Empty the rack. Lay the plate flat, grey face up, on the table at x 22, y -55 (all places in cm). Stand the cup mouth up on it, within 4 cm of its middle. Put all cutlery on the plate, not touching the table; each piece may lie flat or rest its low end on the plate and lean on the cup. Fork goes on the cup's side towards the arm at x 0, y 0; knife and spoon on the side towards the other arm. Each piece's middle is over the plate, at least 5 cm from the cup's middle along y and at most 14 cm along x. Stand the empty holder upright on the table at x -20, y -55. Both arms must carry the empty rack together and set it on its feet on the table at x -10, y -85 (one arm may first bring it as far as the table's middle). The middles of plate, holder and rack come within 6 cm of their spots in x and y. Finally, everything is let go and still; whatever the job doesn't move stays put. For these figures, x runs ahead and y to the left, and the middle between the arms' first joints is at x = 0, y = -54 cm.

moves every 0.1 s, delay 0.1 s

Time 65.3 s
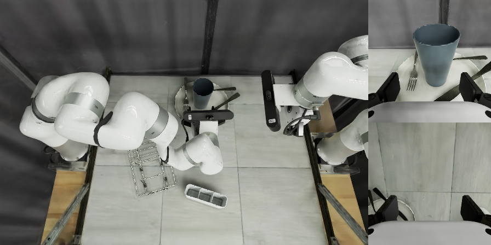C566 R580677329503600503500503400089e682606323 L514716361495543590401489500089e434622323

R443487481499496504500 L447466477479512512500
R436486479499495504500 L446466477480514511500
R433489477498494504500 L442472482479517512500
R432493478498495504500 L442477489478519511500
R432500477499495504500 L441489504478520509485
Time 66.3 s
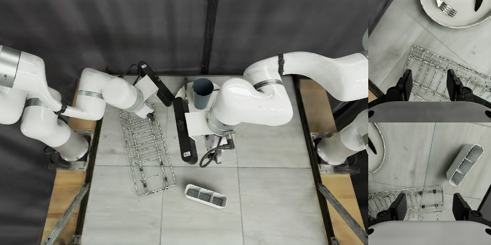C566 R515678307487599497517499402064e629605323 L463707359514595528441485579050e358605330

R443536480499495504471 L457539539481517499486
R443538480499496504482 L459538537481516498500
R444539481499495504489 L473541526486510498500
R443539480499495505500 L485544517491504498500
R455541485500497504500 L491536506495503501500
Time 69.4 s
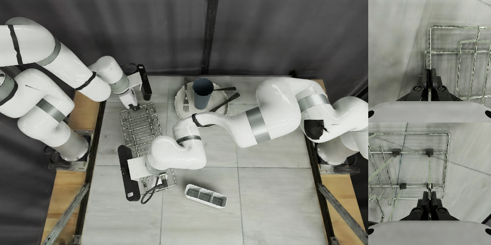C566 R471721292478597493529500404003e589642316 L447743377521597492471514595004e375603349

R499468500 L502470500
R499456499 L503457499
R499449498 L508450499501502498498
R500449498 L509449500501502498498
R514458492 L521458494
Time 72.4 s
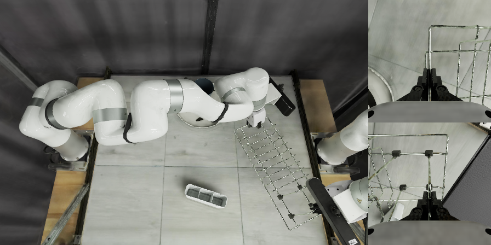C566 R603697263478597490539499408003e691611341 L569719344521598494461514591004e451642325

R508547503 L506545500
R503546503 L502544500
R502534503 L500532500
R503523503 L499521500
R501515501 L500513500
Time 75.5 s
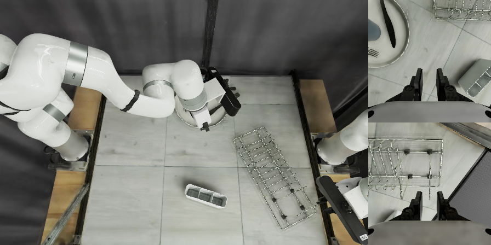C566 R611699266478597490540500408022e697617349 L510690332521598496460512591021e396602331

L450477484
L466484489
L479489493
L489496497
L497498498
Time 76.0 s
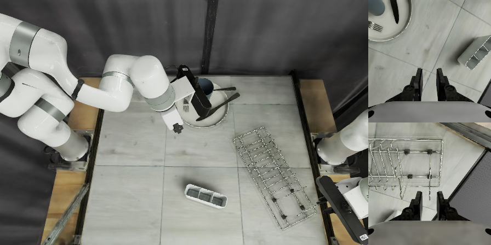C566 R611699266478597490540500408022e697617349 L495683327522597495461514591021e376601342

hold
hold
hold
hold
hold
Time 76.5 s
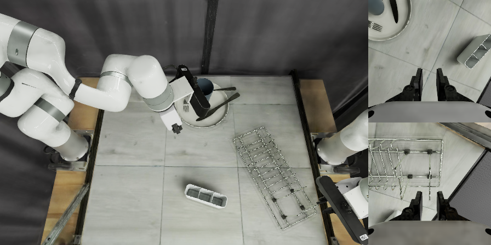C566 R611699266478597490540500408022e697617349 L494682327522597495461514591021e375602342

hold
hold
hold
hold
hold
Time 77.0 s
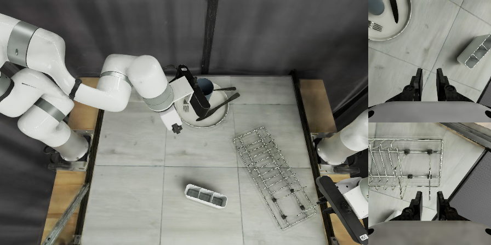C566 R611699266478597490540500408022e697617349 L494682327522597495461514591021e375602342

hold
hold
hold
hold
hold
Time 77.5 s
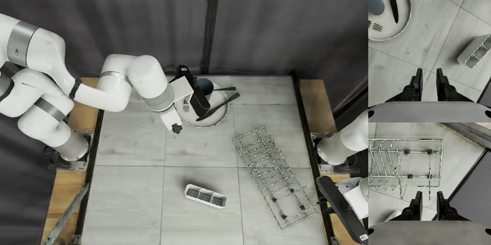C566 R611699266478597490540500408022e697617349 L494682327522597495461514591021e375602342

done
